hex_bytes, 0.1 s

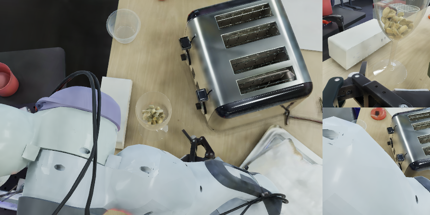R 16 1073 183, -54 33 78, 82 0 57, 88. Camera 1153, 0 97 24, 100 0 0

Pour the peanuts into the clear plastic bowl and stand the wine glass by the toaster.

800800800800800800000
